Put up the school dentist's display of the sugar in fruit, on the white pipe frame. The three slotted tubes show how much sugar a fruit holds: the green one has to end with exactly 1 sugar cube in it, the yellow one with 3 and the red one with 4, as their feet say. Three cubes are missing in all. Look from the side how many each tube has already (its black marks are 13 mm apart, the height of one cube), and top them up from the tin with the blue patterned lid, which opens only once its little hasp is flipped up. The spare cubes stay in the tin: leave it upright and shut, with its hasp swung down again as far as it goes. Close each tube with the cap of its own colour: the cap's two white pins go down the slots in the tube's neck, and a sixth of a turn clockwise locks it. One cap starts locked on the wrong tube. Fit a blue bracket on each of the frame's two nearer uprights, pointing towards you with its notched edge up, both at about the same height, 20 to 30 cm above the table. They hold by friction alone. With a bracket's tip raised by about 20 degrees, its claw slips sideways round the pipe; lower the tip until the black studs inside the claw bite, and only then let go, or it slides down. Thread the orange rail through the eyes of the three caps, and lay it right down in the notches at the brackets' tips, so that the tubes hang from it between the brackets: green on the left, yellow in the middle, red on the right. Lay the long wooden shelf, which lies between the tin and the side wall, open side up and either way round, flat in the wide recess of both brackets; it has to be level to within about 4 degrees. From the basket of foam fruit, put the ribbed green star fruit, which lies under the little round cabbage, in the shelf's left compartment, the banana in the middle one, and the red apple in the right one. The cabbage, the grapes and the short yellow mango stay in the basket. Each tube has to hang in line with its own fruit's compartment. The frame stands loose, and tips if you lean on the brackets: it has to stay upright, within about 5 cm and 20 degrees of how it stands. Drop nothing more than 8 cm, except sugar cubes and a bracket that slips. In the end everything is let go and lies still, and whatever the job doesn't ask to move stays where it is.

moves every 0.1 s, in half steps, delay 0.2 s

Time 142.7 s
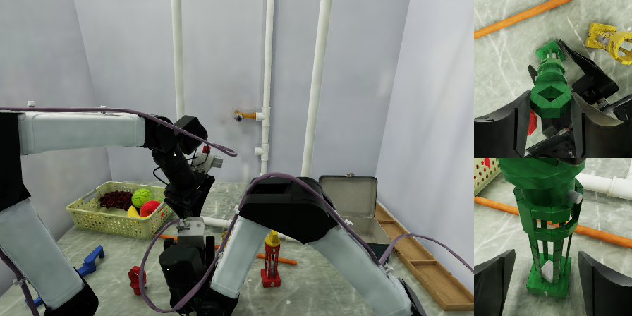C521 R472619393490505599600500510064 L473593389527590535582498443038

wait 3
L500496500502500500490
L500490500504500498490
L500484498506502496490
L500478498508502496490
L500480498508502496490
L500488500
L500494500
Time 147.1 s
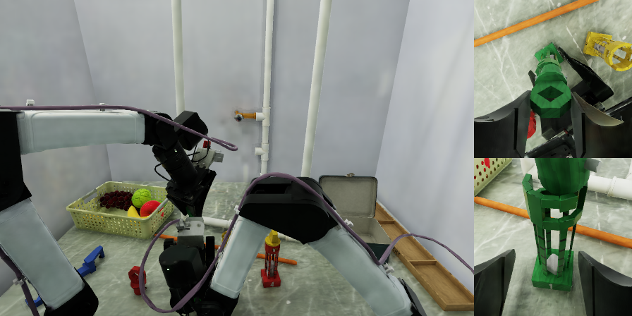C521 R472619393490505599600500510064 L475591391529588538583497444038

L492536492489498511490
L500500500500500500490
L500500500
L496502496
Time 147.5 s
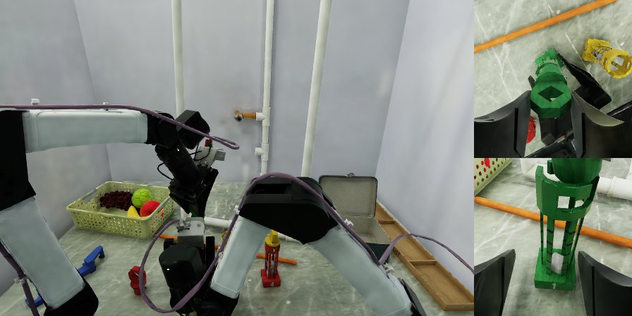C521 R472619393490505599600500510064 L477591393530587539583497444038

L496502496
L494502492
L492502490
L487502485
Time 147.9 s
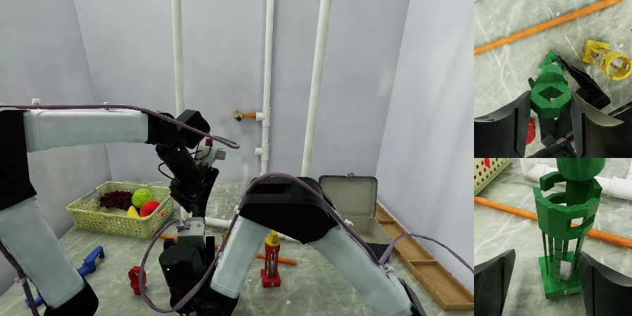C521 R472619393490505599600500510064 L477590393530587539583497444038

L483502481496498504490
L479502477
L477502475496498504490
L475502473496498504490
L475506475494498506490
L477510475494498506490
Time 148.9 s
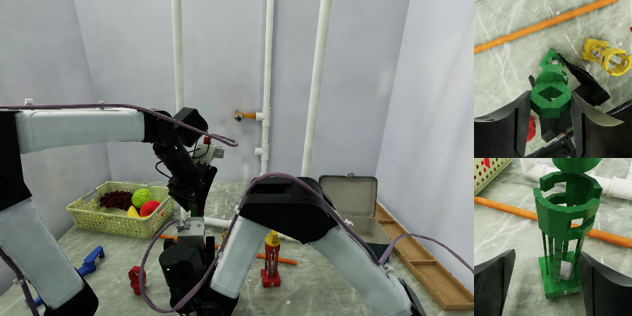C521 R472619393490505599600500510064 L476589392530587540583497444038

L481514481494498506490
L485514485494498504490
L492512490
L498506496
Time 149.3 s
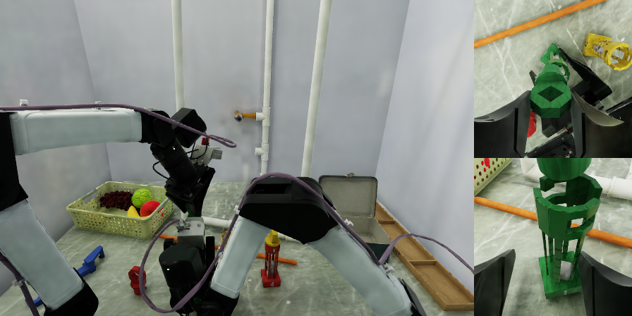C521 R472619393490505599600500510064 L474590390528588539583498444038

hold
hold
L502500500500496500490
L502500500500492500490
L504500500500484500490
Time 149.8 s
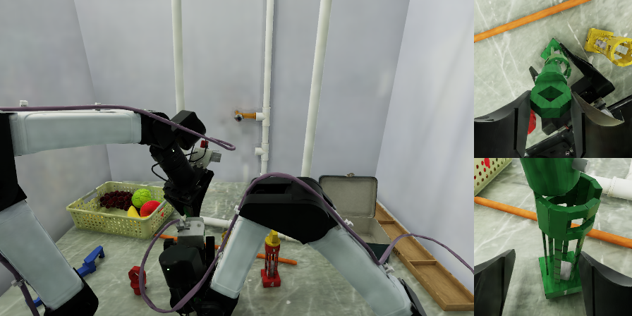C521 R472619393490505599600500510064 L473590390528588538583498445038

L506500500500478500490
L508500500500472500490
L510500500498470500490
L510500500498468498490
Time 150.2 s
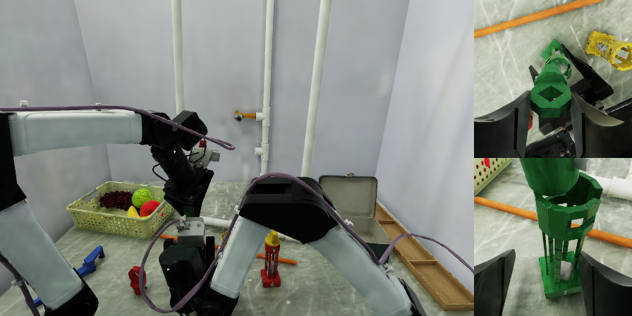C521 R472619393490505599600500510064 L473590390524588541588499453038

L512500501498468498490
L514500501496472498490
L516500503496478498490
L514500503496486498490
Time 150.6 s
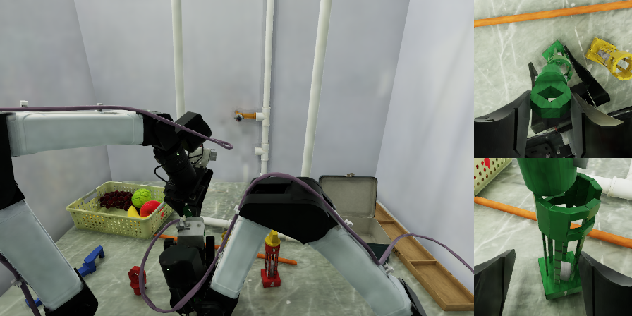C521 R472619393490505599600500510064 L473590389518588545593499464038

L514502503496492498490
L512502503
L514502503
L514502503
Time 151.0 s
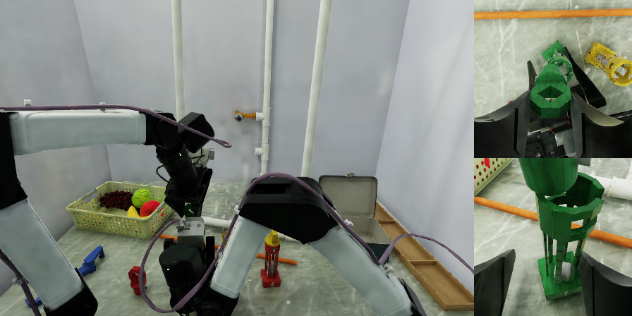C521 R472619393490505599600500510064 L473590389515588546596499472038

L512502501
L510502500
L508502500
L506502500
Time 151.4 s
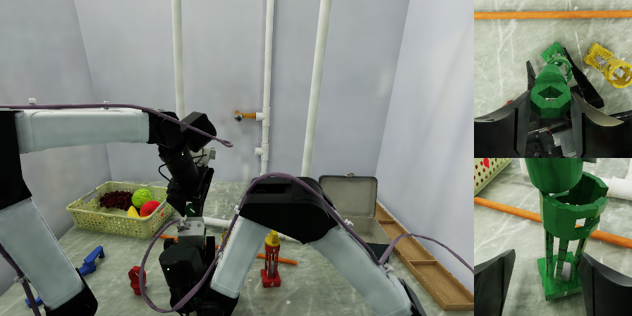C521 R472619393491505599600500509064 L474590390514588545596499473038

L506502500
L504502500
L504502500
L506502500500496500490
L510502500500492500490
L514502499500484500490
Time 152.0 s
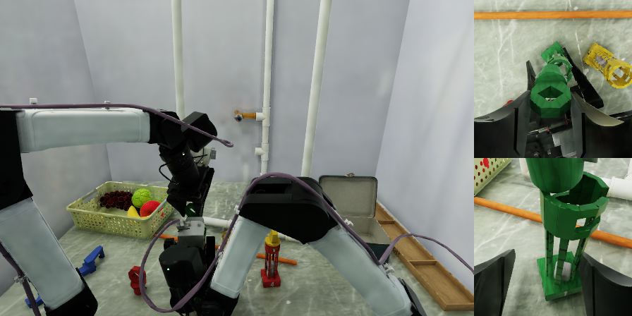C521 R472619393491505599600500509064 L474590390513588545596499473038

L516502497500478498490
L512502497498478498490
L500496500502478500490
L492496500502484502490
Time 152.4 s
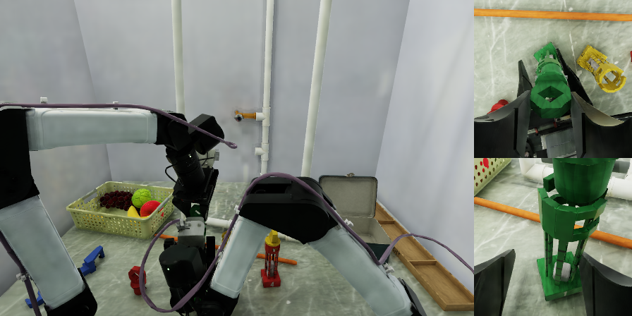C521 R472619393491505599600500509064 L479591389512588545598497479038

L490496498502490502490
L488494499
L488494499
L490494498
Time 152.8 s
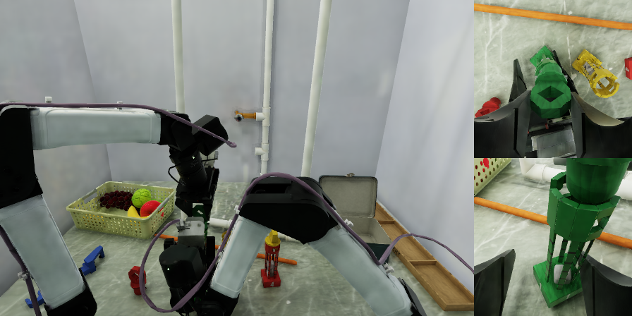C521 R472619393491505599600500509064 L479591389510588546599497485038

L490494498
L490496498
L492496500
L494496500
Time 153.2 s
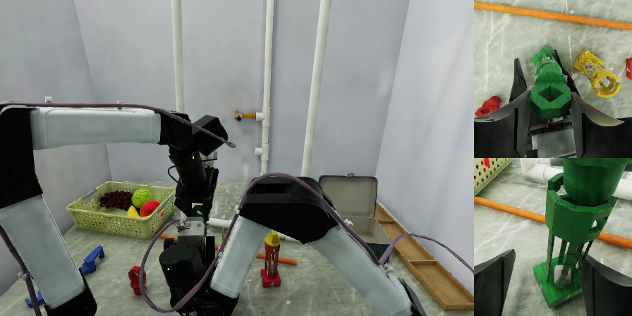C521 R472619393490505599600500510064 L478591389509588546599498486038

L494496500
L494496500
L496496502
L498496502
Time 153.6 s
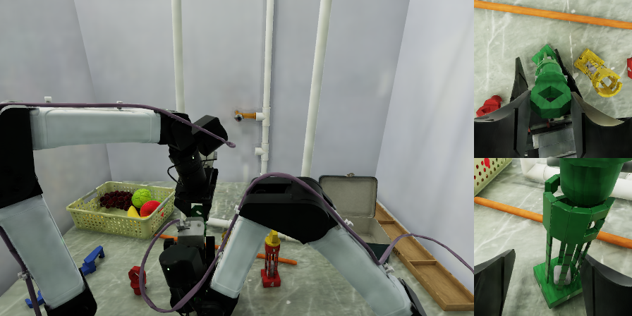C521 R472619393490505599600500510064 L478591389508589546599498486038

L500496504
L500496504
L502496504
L502496504
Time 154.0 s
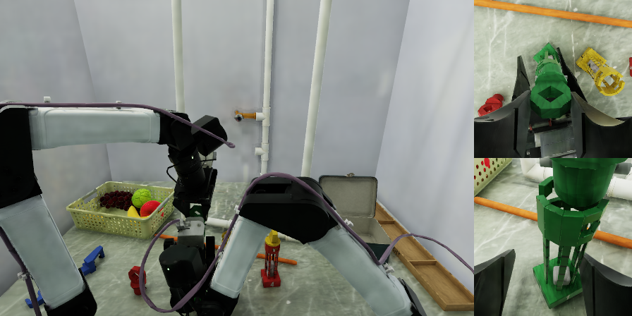C521 R472619393490505599600500510064 L477591389507589546599499487038

L502496504
L502496504
L502496504
L502498502
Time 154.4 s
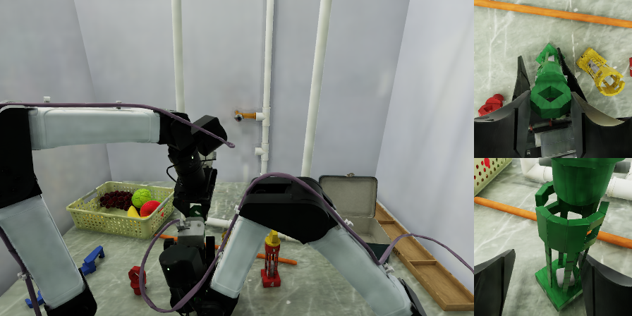C521 R472619393490505599600500510064 L477591389507589546599499487038

L504498502
L504498502
L504500504
L502500504
L502500502500496500490
L502500500500492500490
L502500498500484500490
L502500496500476500490
L502500492498470500490
L498504490496466500490
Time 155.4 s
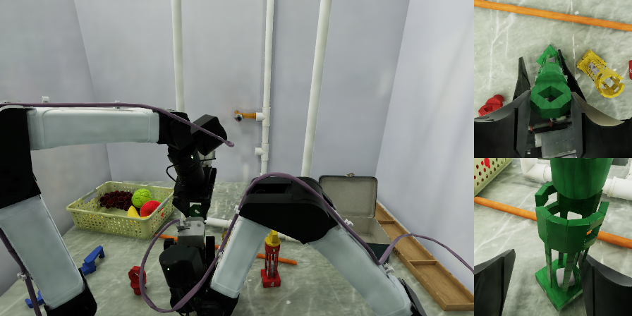C521 R472619393490505599600500510064 L477590389507588548599498489038

L494510490494464502490
L491514488492462504490
L491514488492468504490
L492512490494472506490
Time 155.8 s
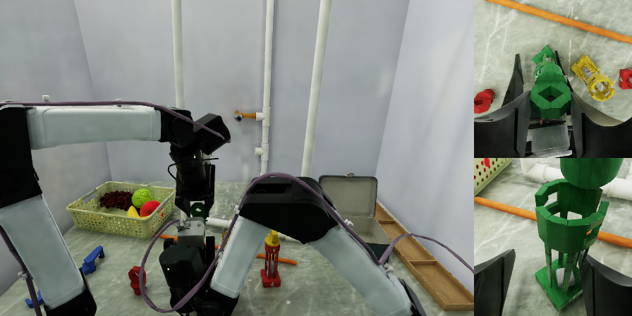C521 R472619393490505599600500510064 L478589389501587549600496504038

L490510491494480506490
L492510492494486506490
L492510492494492506490
L492510494494494506490
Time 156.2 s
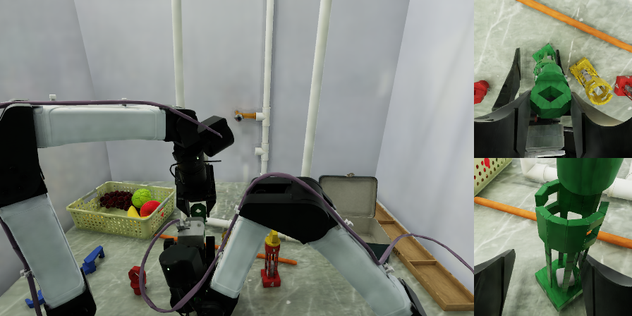C521 R472619393490505599600500510064 L478589388497587549599495514038

L494510494494496506490
L494510494496496506490
L496508496
L498504496
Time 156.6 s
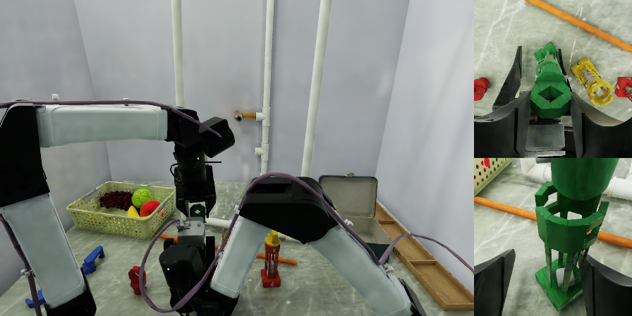C521 R472619393490505599600500510064 L477590388495588547599497516038

L498500498
hold
hold
hold
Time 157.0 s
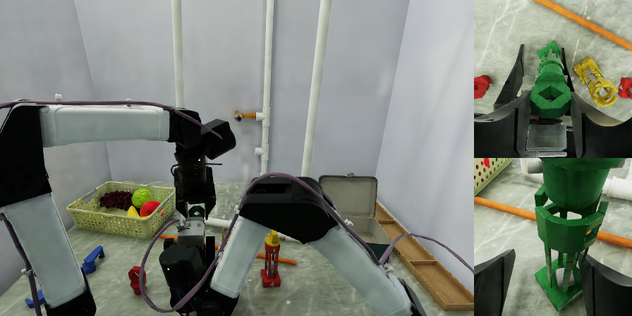C521 R472619393490505599600500510064 L477590387493588547599499517038

hold
L500500500500498496490
L498502500502496490490
L498506500500496490490
L498510500500496492490
L500514498498496494490
L500520498496498496490
L500524498494498498490
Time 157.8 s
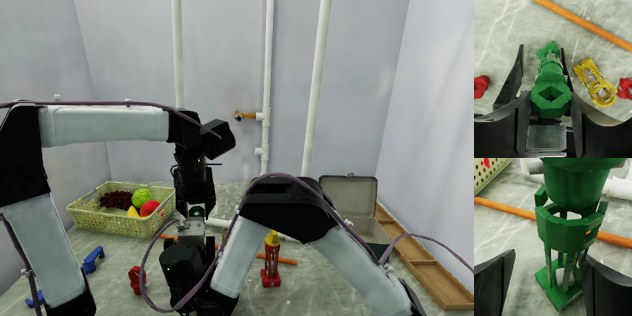C521 R472619393490505599600500510064 L477591387494588547598497518038

L502528498494498500490
L502532500492498502490
L502534500490498502490
L500538498488498507490
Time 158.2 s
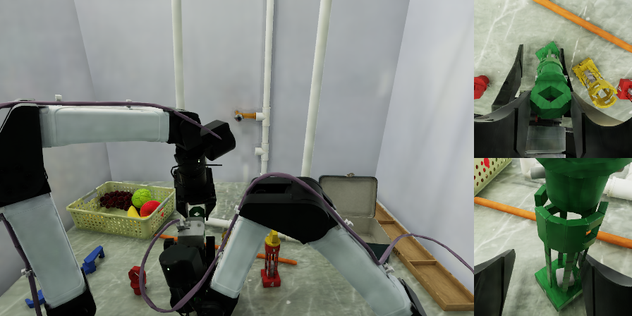C521 R472619393490505599600500510064 L477591387494588547598497518038

L500500500500500500490
L500500500500500500490
R496500498
R496500498 L496496500
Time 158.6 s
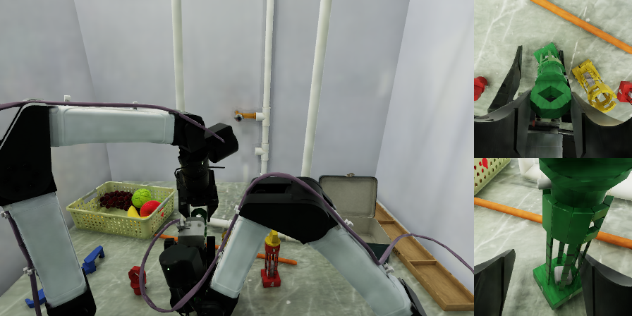C521 R472619393491505599600500509064 L478593388492588546598499518038

L492494498502498496490
L490490496504498492490
L486488495504498490490
L484484491505496488490
L488490493504498490490
L492498496502498492490
L496502498500498494490
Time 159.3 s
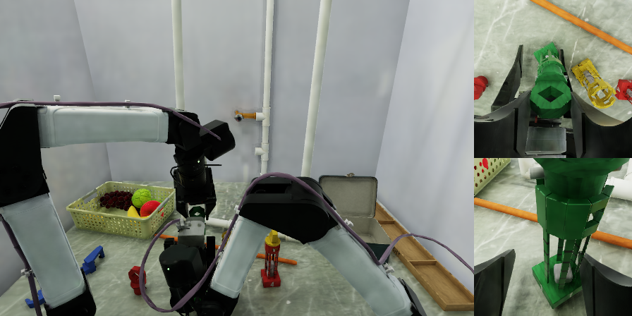C521 R472619393491505599600501509064 L477590387495588548598496519038

L496506498
L496506498
L496506498
L498504498
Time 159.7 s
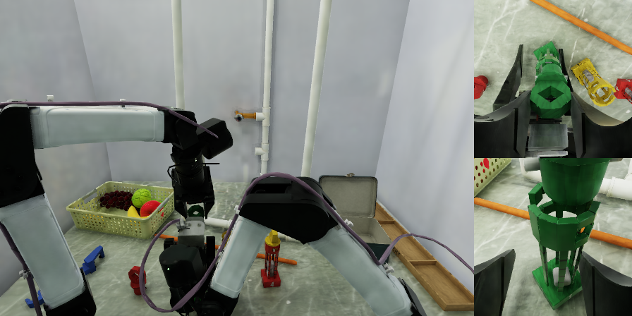C521 R472619393491505599600500509064 L476590387495587548598495519038

hold
L504500498
L504502498
hold
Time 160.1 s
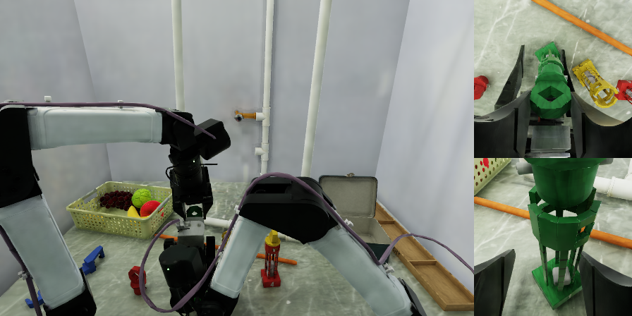C521 R472619393491505599600500509064 L476590387496587549598493520038

hold
hold
hold
hold
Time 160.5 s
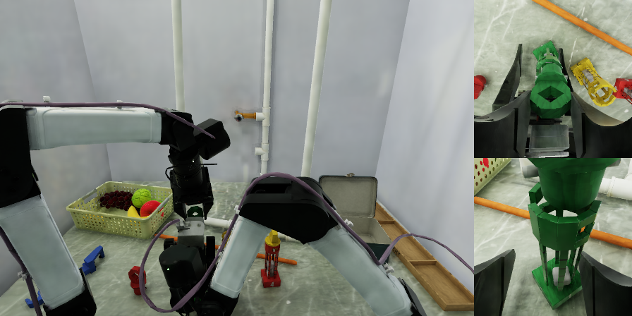C521 R472619393491505599600500509064 L476591387497588548598493520038

L498500502500504500490
L496500504500508500490
L496500502500508500490
L498498502502508502490
L502496500502506502490
hold
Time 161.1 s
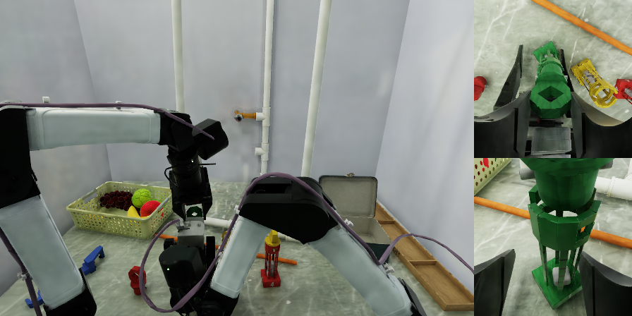C521 R472619393491505599600500509064 L476591387498588548598492519038

hold
L502500500500506502490
L502504502500506502490
L502508502498506504490
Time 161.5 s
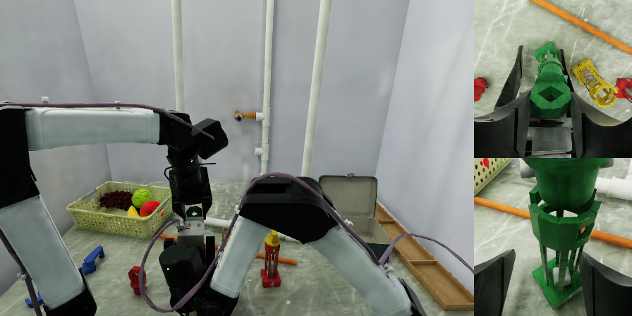C521 R472619393491505599600500510064 L476591387498588548598493518038

L504514502496504504490
L502520500494502506490
L504524502492500506490
L504530502492500508490
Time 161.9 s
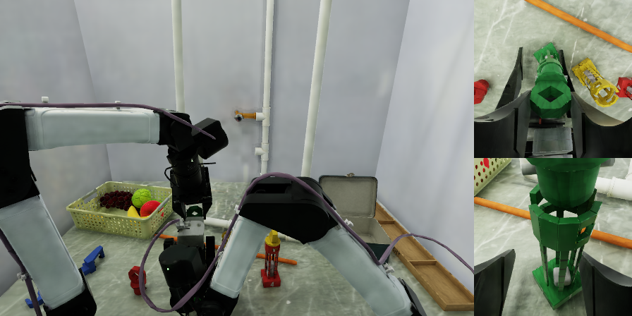C521 R472619393491505599600500510064 L476591388498588548599493515038

L504532500490500508490
L500500500500500500490
L500500500
hold
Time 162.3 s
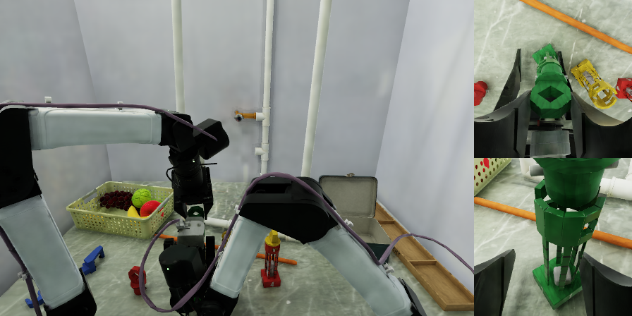C521 R472619393491505599600500510064 L477591389499587549599493515038

hold
L498502494
L497504488
L496504490
L494504492
L494504492
L496504492
L496504492
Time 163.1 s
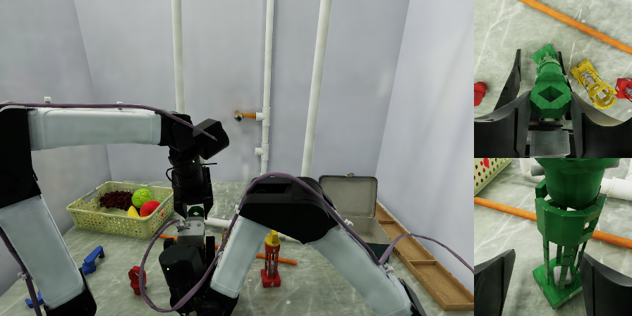C521 R472619393491505599600500510064 L476591388499587549599493514038

L496504492
L496504494
L496504494
L496502496
L496502496
L496502498
hold
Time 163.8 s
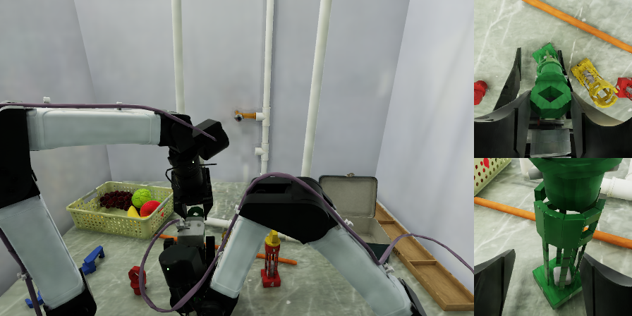C521 R472619393491505599600500510064 L476591388498588548599494515038

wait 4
R504500500 L500494502500502500490
R506500500 L500488504
R512500499 L502488506494502502490
R518502497 L504486508490502504490
R520502497 L508484510488502505490
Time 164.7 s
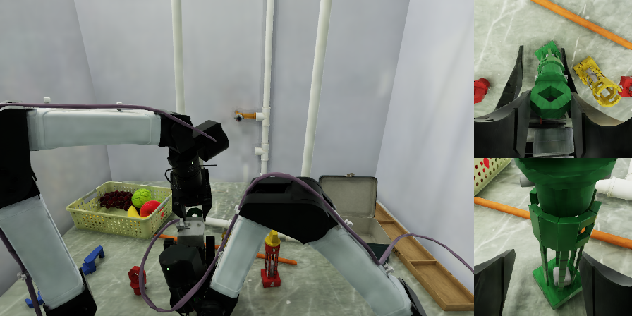C521 R472619393491505599600500510064 L476592387497588547599495515038

R520500495 L508490510486502505490
R516494497 L506494508484502505490
R514492497 L504494506488504503490
R510490498 L506492504492504500490
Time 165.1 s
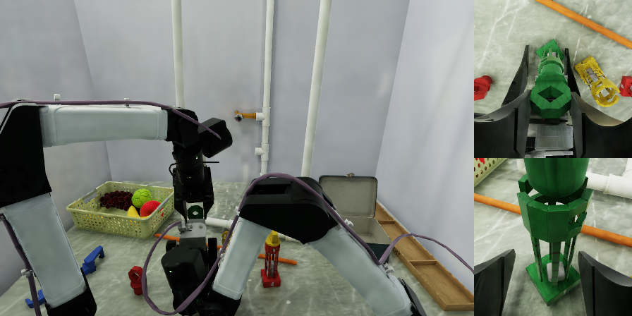C521 R474621393491506599600499509064 L476591388494590543599499516038

R508488498 L506492502494504498490
R506486498 L508492502496504498490
R508486500 L510492504
R506486500 L510492506
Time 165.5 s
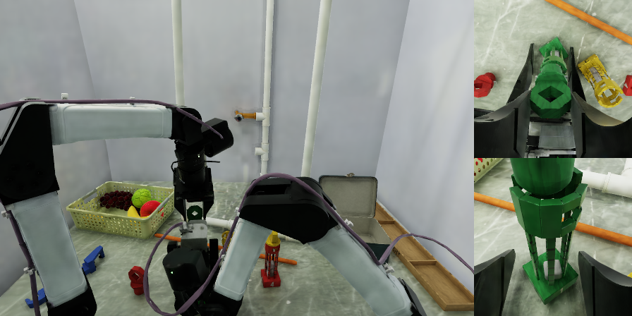C521 R474621393491506599600498509064 L475591388493591541599501516038

R502486500 L508492506
R498490500 L504496504
hold
hold
